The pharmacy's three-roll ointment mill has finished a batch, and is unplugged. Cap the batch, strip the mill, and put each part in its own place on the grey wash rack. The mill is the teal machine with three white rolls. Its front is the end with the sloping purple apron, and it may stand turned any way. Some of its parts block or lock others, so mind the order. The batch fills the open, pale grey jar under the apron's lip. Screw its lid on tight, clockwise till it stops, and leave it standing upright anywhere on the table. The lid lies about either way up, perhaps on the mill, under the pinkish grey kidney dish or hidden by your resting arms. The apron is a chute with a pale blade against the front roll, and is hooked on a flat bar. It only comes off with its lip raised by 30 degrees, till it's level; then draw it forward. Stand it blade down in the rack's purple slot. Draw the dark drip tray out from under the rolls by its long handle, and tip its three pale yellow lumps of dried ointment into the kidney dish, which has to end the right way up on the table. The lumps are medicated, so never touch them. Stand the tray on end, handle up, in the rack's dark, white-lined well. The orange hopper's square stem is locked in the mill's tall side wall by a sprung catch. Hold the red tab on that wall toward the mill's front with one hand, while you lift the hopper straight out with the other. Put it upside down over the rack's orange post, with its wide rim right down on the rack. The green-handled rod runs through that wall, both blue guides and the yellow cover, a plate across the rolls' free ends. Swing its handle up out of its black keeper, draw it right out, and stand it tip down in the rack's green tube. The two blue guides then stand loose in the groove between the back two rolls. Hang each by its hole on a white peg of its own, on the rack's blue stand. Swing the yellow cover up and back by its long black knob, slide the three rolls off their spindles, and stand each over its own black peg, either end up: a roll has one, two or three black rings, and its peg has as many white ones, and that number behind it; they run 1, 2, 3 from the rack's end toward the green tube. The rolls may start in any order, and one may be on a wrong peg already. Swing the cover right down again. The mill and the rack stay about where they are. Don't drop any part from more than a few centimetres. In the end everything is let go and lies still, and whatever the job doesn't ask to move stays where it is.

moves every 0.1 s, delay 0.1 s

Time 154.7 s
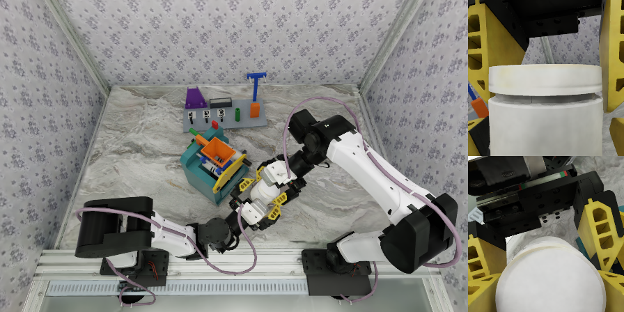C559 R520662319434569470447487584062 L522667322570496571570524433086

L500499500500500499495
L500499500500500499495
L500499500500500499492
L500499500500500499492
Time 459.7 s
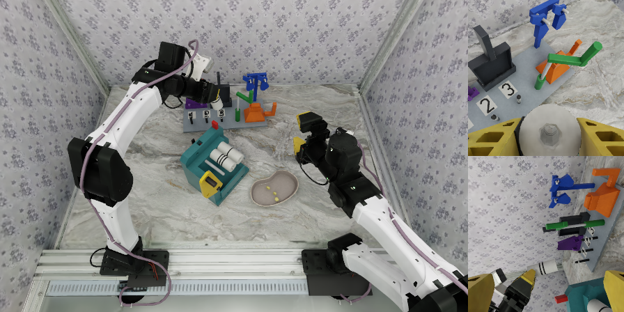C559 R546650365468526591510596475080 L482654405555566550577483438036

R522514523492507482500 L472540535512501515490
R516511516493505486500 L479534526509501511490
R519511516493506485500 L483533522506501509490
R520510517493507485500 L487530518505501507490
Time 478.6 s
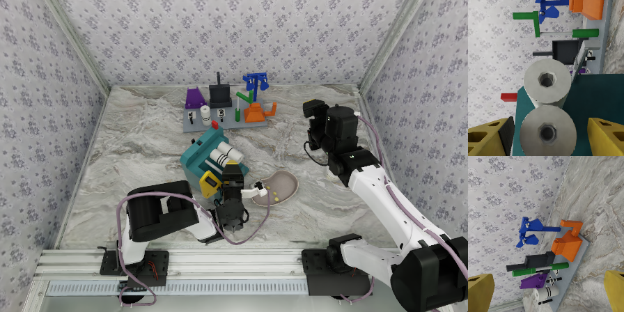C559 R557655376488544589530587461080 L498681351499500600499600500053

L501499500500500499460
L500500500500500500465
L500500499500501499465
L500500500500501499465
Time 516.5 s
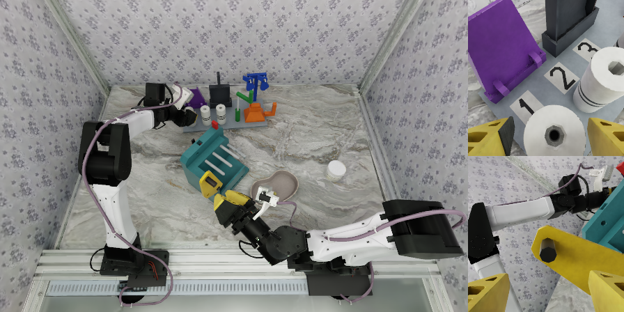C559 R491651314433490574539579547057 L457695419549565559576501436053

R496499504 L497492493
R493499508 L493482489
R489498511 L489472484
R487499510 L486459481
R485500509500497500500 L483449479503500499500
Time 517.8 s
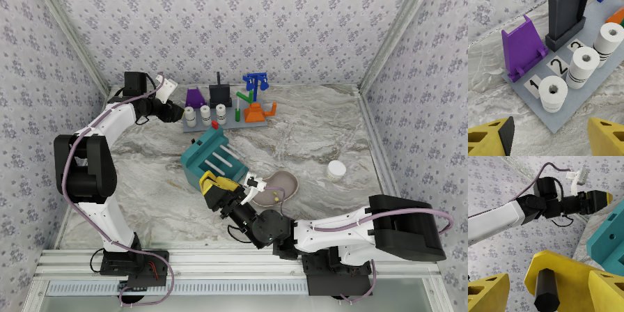C559 R485649323434489575540579547057 L449677408547568556577499436053

R497502498 L497465492505502498500
R497502498 L497467492505502498500
R497503498 L498469492504502498500
R498503499 L498470493504502498500
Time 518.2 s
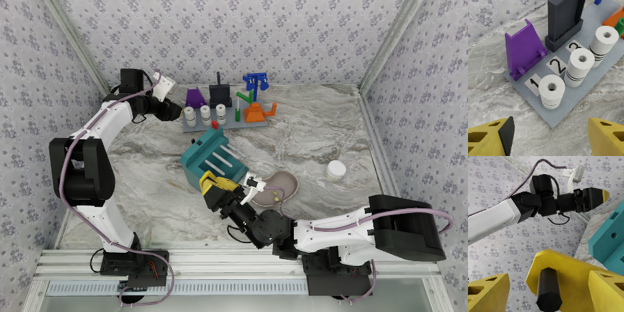C559 R484649322434489574539579547057 L448674407547568557577499437053

R499502499 L498470493504502498500
L498472493505502498500
L498474494505502498500
L499476495505502498500
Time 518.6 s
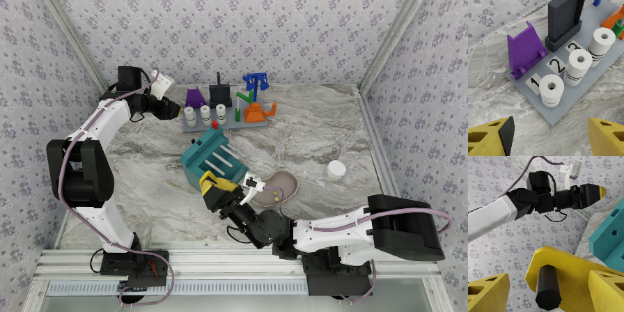C559 R484650322433489573538580547057 L447671407547568556577499437053

L500478496505502498500
L500478496505502498500
L500478496505502498500
L500480497504502498500
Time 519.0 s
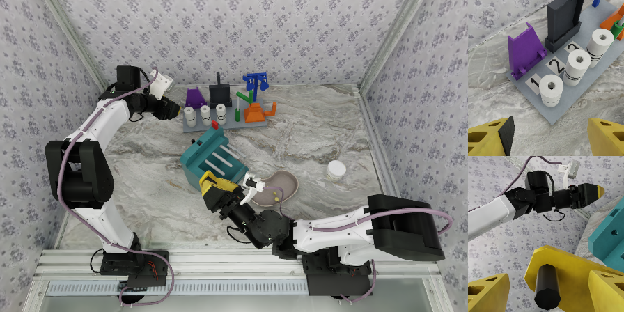C559 R484650322433490573539579547057 L447670406547567557577499436053

L501487498503502499500
L501496500
L501503499
L500504500
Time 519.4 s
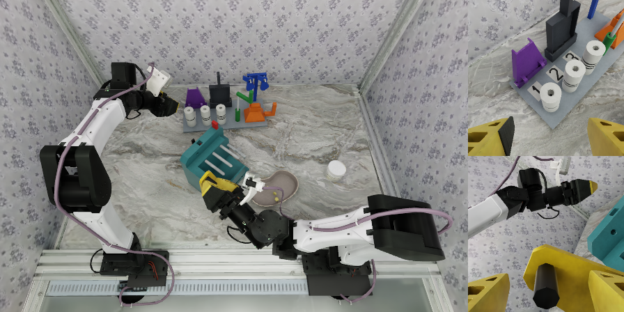C559 R484650322433490573539579547057 L447665406549564559576501435053

L500504500
L500504500
L500503500
L500503500
L500503500
L500503500
L500503500
L500503500
R500499500500500501495 L500503500
R500499500500500501495 L500503500
R500499500500500501492 L500503500
R500499500500500500492 L500503500
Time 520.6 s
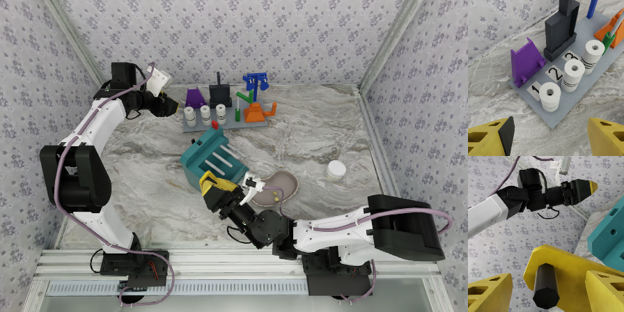C559 R484650322433490573539579547050 L447665406550564558576501435053

R500499500500500500492 L500503500
R500499500500500500492 L499503500
R500499500500500500492 L500503500
R500499500500500500492 L500503500
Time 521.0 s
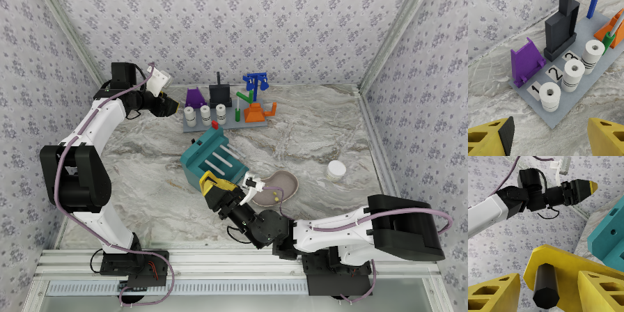C559 R484650322433490573539579547040 L447665406550564558576501435053

R500499500500500500492 L500503500
R500499500500500500492 L500503500
R500500500500500500492 L500503500
R501500500500500500492 L500503500
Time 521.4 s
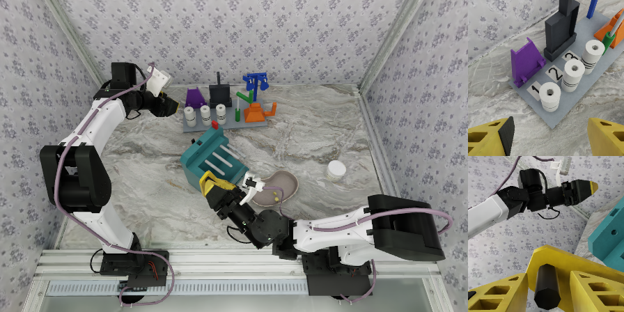C559 R484650322433490573539579547028 L447665406550564558576501435053

R500501500500500500492 L500502500
R500501500500500500492 L499503500
R500501500500500500492 L499502500
R500501500500500500493 L500502500
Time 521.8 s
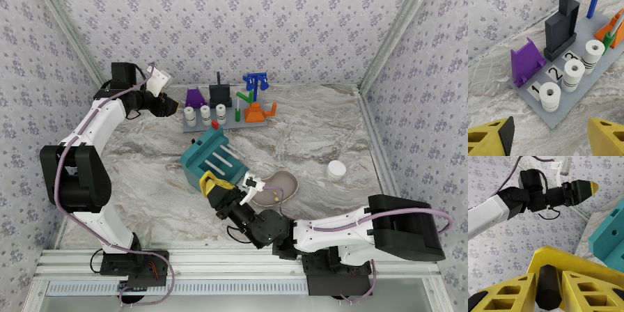C559 R484650322433490573539579547017 L447665406550564558576501435053

R500501500500500500493 L500502500
R500501500500500500495 L500502500
R500501500500500500495 L500502500
R500501500500500500506 L499502500
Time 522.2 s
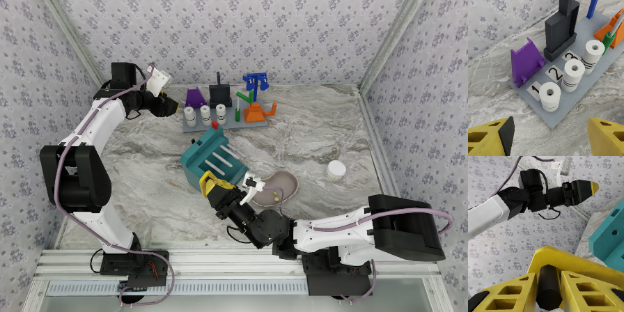C559 R484650322433490573539579547017 L447665406550564558576501435053

L500502500
L500502500
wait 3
R507500508496500503500
R513498516492500507500
R519498523488500510500
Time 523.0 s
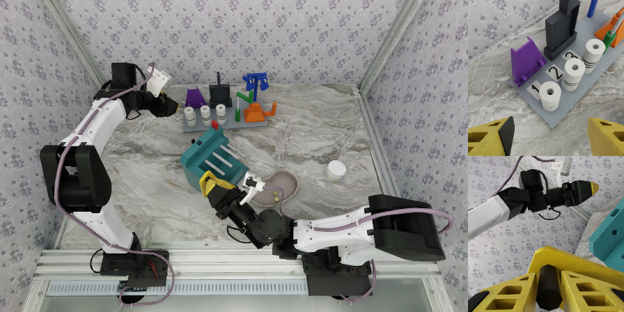C559 R484650323433490574537582545017 L447665406549565558576501435053

R522499528486499511500
R524502530485500511500
R525505530485501511500
R525509531485501511500
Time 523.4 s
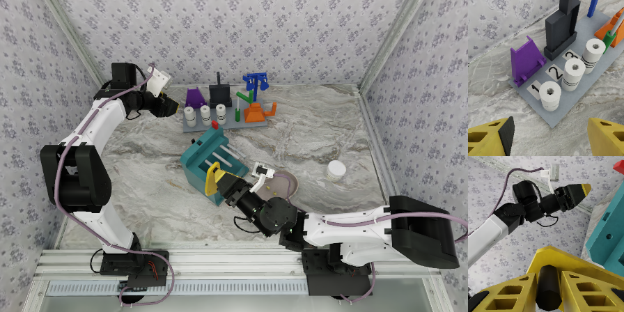C559 R490649330432492573524592532017 L447665406549565558576501435053

R525512531485502511500
R525516531485502510500
R523519529485502510500
R522523528485502510500
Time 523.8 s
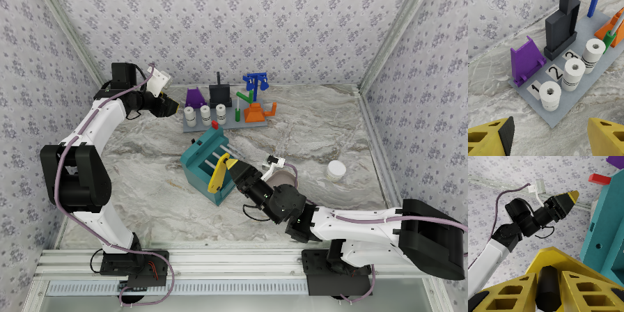C559 R497651338433495574511598517016 L447665406549565558576501435053

R521525525484501510500
R519528523484501510500
R518530521484501511500
R516533519484501511500
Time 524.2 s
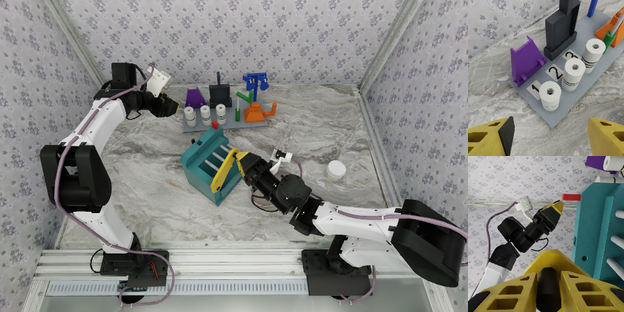C559 R502657345434499575502600503016 L447665406549565558576501435053

R514534516484500512500
R512537514484500511500
R510539512485500510500
R507531508489500506500
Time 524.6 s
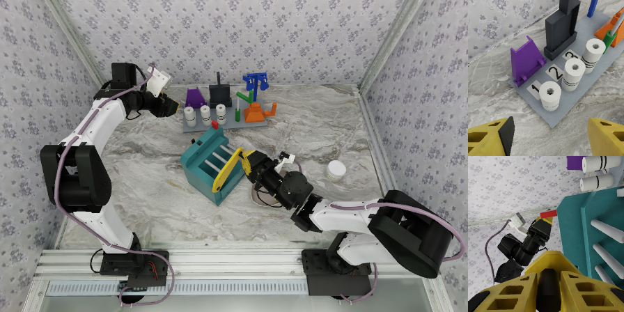C559 R507665351435501576484598486016 L447665406549565558576501435053

R505531505490499504500
R504529504490499503500
R504531503490499503500
R503527502492499500500
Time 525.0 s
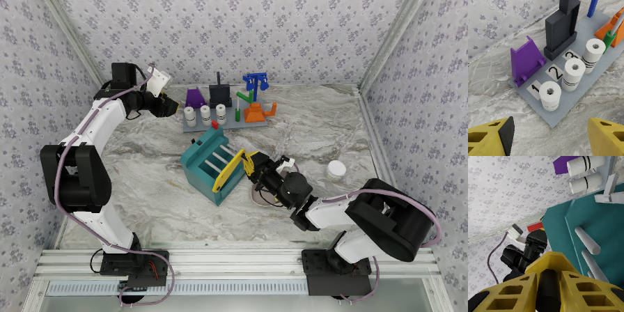C559 R508670352435501576476595478016 L447665406549565558576501435053

R502525501494499499500
R502525500494499498500
R502525500494499498500
R501525500494499497500
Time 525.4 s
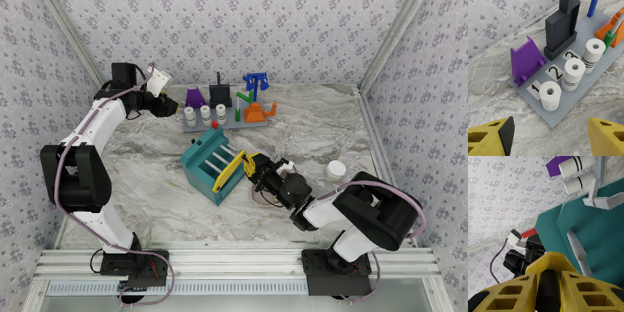C559 R509673353435502576471592473017 L447665406549565558576501435053

R501526499494499497500
R501527499494499497500
R501525499495498496500
R501522498496498494500
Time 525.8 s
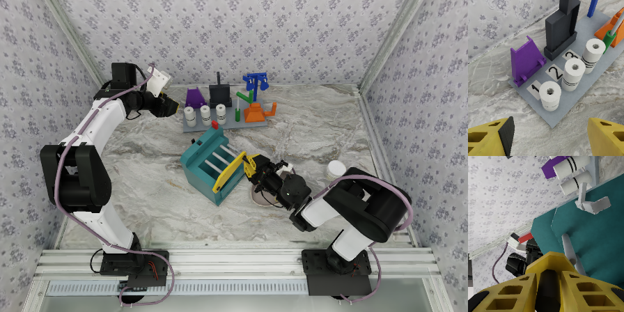C559 R509676353435502576466589469017 L447665406549565558576501435053

R501519498497498493500
R500519498497499493500
R500519498497499493500
R501519498497499493500
R501519498497499493500
R500518498497499493500
R500518498497499493500
R501518498497499493500
R501518498497499493500
R500517498497499493500
R500517498497499493500
R501517498498499494500
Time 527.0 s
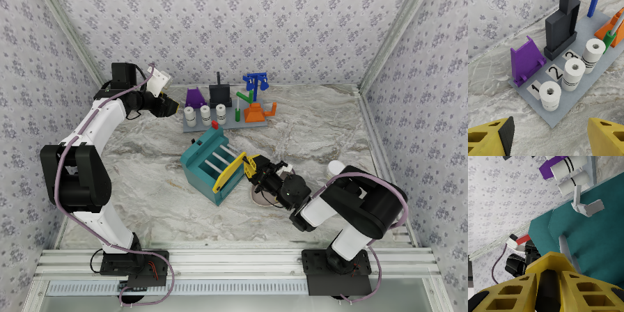C559 R509677353435502576466589468017 L447665406549565558576501435053

R500516498498499494500
R500514498498499494500
R500508497499499496500
R500507498499499496500
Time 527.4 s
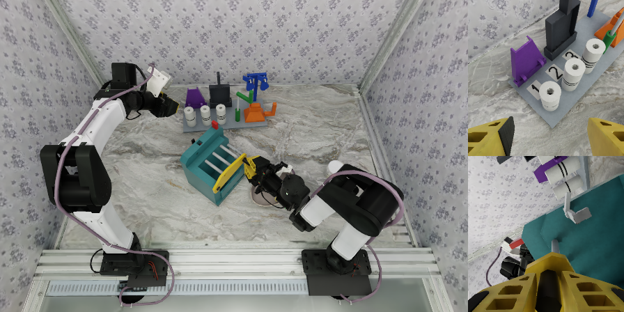C559 R509680354435505576469589467017 L447665406549565558576501435053

R500505498499499497500
R501505498
R501503498
R501500498
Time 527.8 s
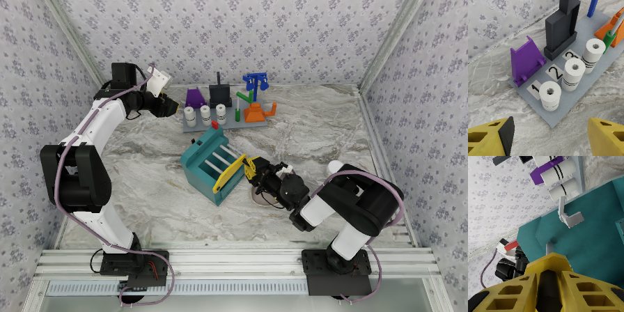C559 R509681354435507575472590467017 L447665406549565558576501435053

R501500498
R501500498
hold
hold
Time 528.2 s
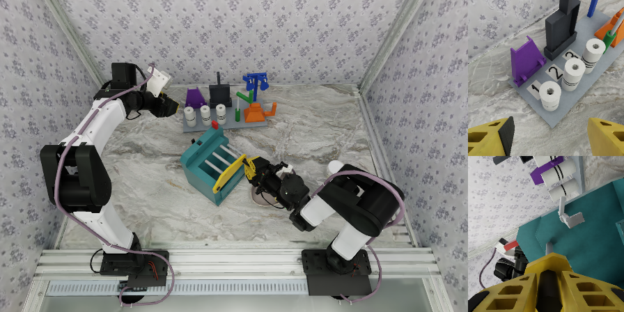C559 R509681354435507575472590467017 L447665406549565558576501435053

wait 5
R501500498499500501540
R501501498499500501540
R501494501500501504524
R498481505504501508500
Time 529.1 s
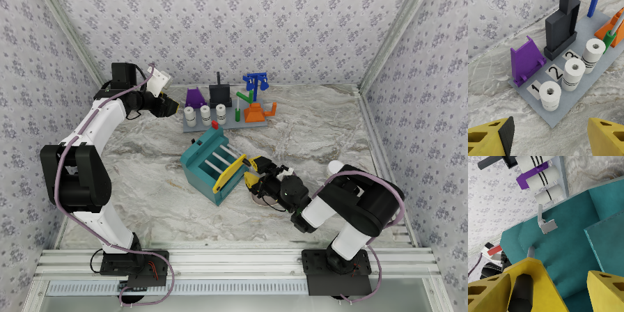C559 R510686352434515574478590463055 L447665406549565558576501435053

R498481505504501508500
R498481504504502508500
R497481504504501508500
R508482493504501507500
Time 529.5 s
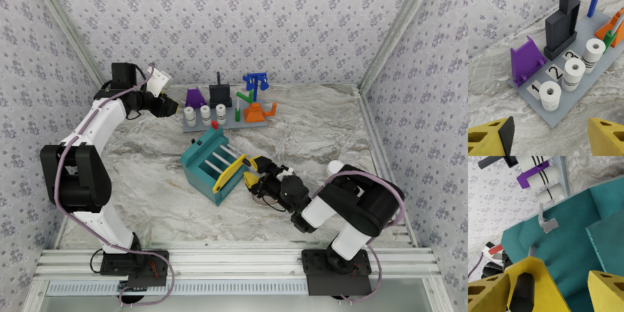C559 R510685352434513574476590463056 L447665406549565558576501435053

R517485481503501505500
R518490480502501503500
R518490482
R516491487
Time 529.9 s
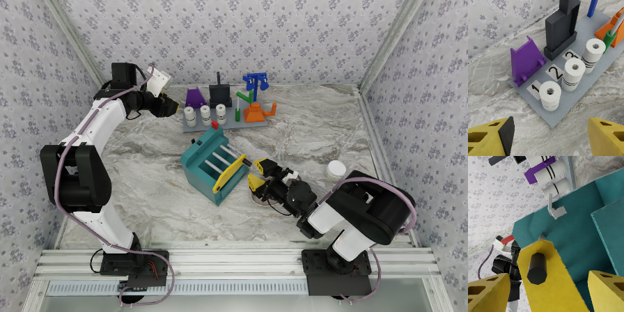C559 R514682348433509574473590465056 L447665406549565558576501435053

R515492490
R512493495
R511496499498501498500
R512500502496501496500
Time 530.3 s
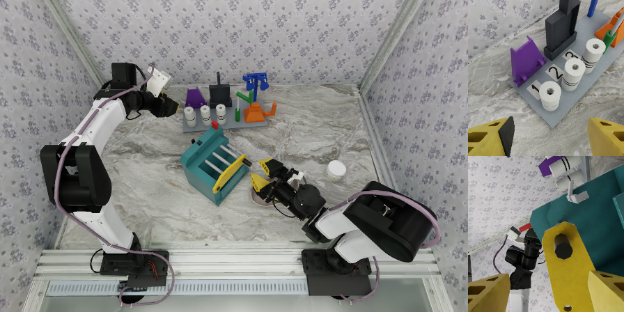C559 R516675345433503574469590469056 L447665406549565558576501435053

R514498503496501495500
R514497503495500495500
R514493504495499494500
R514490505495499494500
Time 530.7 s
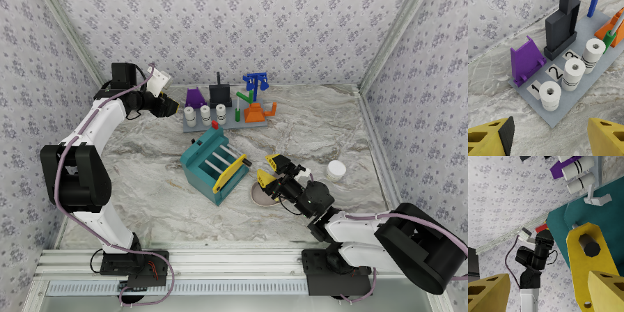C559 R522669346435501576467590471056 L447665406549565558576501435053

R508497503494498494500
R502508501494497494500
R498518500493497493500
R498515500494498494500
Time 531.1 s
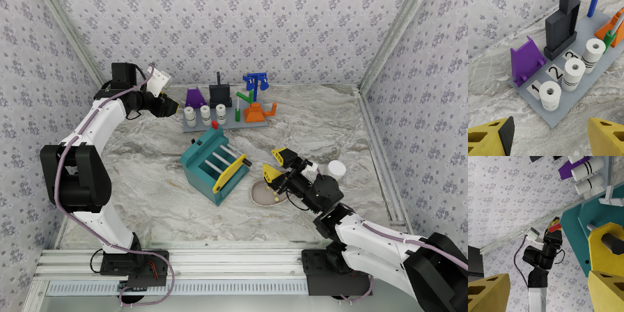C559 R524665347435502576468590470056 L447665406549565558576501435053

R499510501496499496500
R500506502498500497500
R500502502
hold
